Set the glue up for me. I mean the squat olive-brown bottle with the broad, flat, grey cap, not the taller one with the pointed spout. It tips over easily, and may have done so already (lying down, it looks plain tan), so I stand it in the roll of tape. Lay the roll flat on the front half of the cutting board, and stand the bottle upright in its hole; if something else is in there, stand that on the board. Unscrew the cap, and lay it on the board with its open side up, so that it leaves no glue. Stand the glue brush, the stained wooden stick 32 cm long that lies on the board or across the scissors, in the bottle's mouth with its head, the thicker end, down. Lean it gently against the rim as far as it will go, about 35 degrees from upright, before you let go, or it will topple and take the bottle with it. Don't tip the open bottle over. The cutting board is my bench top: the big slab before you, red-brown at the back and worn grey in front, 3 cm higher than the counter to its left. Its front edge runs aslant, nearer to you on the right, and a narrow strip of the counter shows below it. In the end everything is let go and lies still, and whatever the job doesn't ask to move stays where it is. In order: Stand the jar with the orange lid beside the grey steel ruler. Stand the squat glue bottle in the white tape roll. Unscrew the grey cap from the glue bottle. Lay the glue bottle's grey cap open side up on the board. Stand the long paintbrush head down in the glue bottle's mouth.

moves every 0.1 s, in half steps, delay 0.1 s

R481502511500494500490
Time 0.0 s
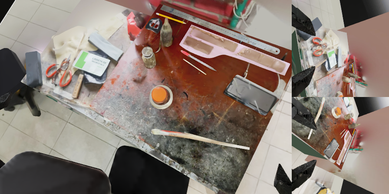C571 R574631252487559580599502514095e538642163 L364631311547558567580504441095e353644214

R462506523498488498490
R429510543496478498491
R406512558496470496495e524486500
R387514566496464496500e535484508
R383520564494462496500
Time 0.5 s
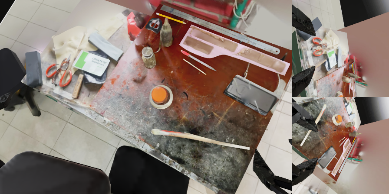C571 R556634263474561575595500533084e543641166 L364631311547558567580504441095e353644214

R377522570494460496500
R377522572496460496500
R377522572496460494500
R379526570496460494500
R381528570496460494500
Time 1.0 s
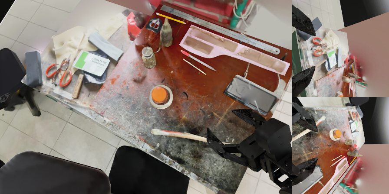C571 R526641281454565560579499562084e554639181 L364631311547558567580504441095e353644214

R383532568494462496500
R385534568496462496500
R387534570496462494500
R393534567496464496500e514476615
R399530563498466496500e504476611
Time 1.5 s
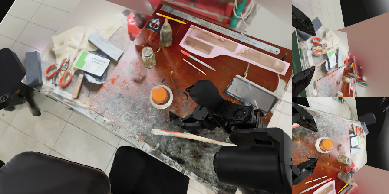C571 R497651297439569539555500584084e561637206 L364631311547558567580504441095e353644214

R428524549498476496500
R445514538498482496500
R472504522500490498500
R489498509
hold
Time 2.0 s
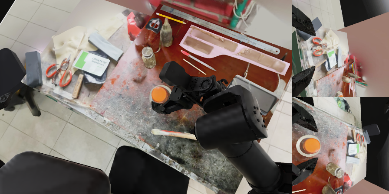C571 R486655304436571530543500590084e560634220 L364631311547558567580504441095e353644214

hold
hold
R500518500
R500536500
R502550496
R504550496
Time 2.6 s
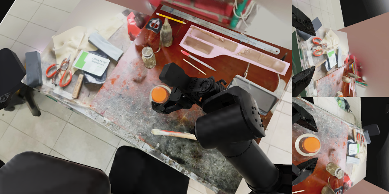C571 R486658305436570531542499591084e560635219 L364631311547558567580504441095e353644214

R504540496
R502534496
R502520498500502500460
R502512496500502500460
R502504498500500500460
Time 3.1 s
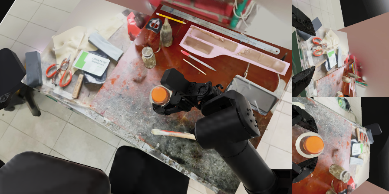C571 R486666305436570531543500590070e559637215 L364631311547558567580504441095e353644214

R502502498500500500460
R502502498500500498460
R502504498500500498460
R502502498498500500460
hold
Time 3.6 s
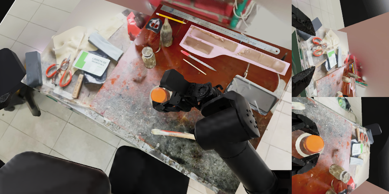C571 R486666305436571531543499590060e559637215 L364631311547558567580504441095e353644214

hold
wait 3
R502486498
R502468498
R502442502
R502426506
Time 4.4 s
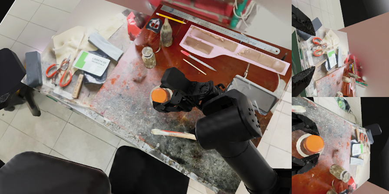C571 R487661304436571529543502590060e561635215 L364631311547558567580504441095e353644214

R546438507
R590456506
R630488505
R634504499
R627516497
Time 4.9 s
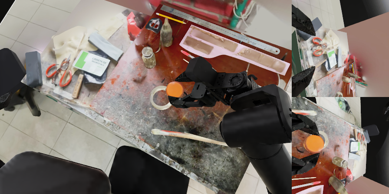C571 R507652305435570530542500591060e567628211 L364631311547558567580504441095e353644214

R614518498
R578536497
R550552497e494514474
R520556495e485524481
R502550498
